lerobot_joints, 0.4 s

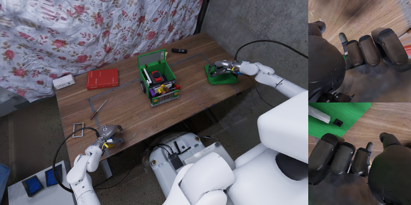R joints -80 -61 12 -103 -11 1 22, 517 -375 97, 8 32 -95, -95 31 2, 22, tips -61 -145 231, -61 -177 229, -25 -142 141, -5 -144 132, 11 -151 128. L joints 89 68 -17 -84 23 -48 -8, 381 382 73, -9 -27 -96, 99 -12 -6, 31, tips -71 144 216, -72 188 220, -35 149 126, -22 154 116, -3 163 109. Camera 30 341 963, 46 -23 -86, -45 -89 0
{"right_j1.pos": -80.3, "right_j2.pos": -60.8, "right_j3.pos": 12.1, "right_j4.pos": -103.5, "right_j5.pos": -10.8, "right_j6.pos": 0.9, "right_j7.pos": 22.3, "right_grip.pos": 24, "right_thumb_x.pos": -61.4, "right_thumb_y.pos": -145.3, "right_thumb_z.pos": 230.8, "right_index_x.pos": -60.6, "right_index_y.pos": -176.9, "right_index_z.pos": 229.0, "right_middle_x.pos": -25.0, "right_middle_y.pos": -142.1, "right_middle_z.pos": 141.5, "right_ring_x.pos": -5.2, "right_ring_y.pos": -143.6, "right_ring_z.pos": 131.6, "right_little_x.pos": 11.1, "right_little_y.pos": -150.8, "right_little_z.pos": 128.0, "left_j1.pos": 89.4, "left_j2.pos": 68.3, "left_j3.pos": -17.1, "left_j4.pos": -84.4, "left_j5.pos": 23.1, "left_j6.pos": -48.0, "left_j7.pos": -8.1, "left_grip.pos": 33, "left_thumb_x.pos": -70.8, "left_thumb_y.pos": 143.8, "left_thumb_z.pos": 216.0, "left_index_x.pos": -72.4, "left_index_y.pos": 187.8, "left_index_z.pos": 220.1, "left_middle_x.pos": -34.9, "left_middle_y.pos": 149.4, "left_middle_z.pos": 125.5, "left_ring_x.pos": -21.6, "left_ring_y.pos": 153.7, "left_ring_z.pos": 116.2, "left_little_x.pos": -2.6, "left_little_y.pos": 162.6, "left_little_z.pos": 108.5}

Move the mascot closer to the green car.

{"right_j1.pos": -78.5, "right_j2.pos": -62.5, "right_j3.pos": 12.7, "right_j4.pos": -95.3, "right_j5.pos": -10.6, "right_j6.pos": 5.8, "right_j7.pos": 23.0, "right_grip.pos": 27, "right_thumb_x.pos": -60.9, "right_thumb_y.pos": -146.1, "right_thumb_z.pos": 230.5, "right_index_x.pos": -60.6, "right_index_y.pos": -176.9, "right_index_z.pos": 228.9, "right_middle_x.pos": -25.0, "right_middle_y.pos": -142.1, "right_middle_z.pos": 141.5, "right_ring_x.pos": -5.2, "right_ring_y.pos": -143.6, "right_ring_z.pos": 131.6, "right_little_x.pos": 11.0, "right_little_y.pos": -151.0, "right_little_z.pos": 127.9, "left_j1.pos": 87.4, "left_j2.pos": 67.5, "left_j3.pos": -20.2, "left_j4.pos": -80.6, "left_j5.pos": 35.3, "left_j6.pos": -54.4, "left_j7.pos": -3.7, "left_grip.pos": 32, "left_thumb_x.pos": -70.8, "left_thumb_y.pos": 143.7, "left_thumb_z.pos": 216.0, "left_index_x.pos": -72.4, "left_index_y.pos": 187.8, "left_index_z.pos": 220.1, "left_middle_x.pos": -34.9, "left_middle_y.pos": 149.4, "left_middle_z.pos": 125.5, "left_ring_x.pos": -21.6, "left_ring_y.pos": 153.7, "left_ring_z.pos": 116.2, "left_little_x.pos": -2.6, "left_little_y.pos": 162.6, "left_little_z.pos": 108.5}
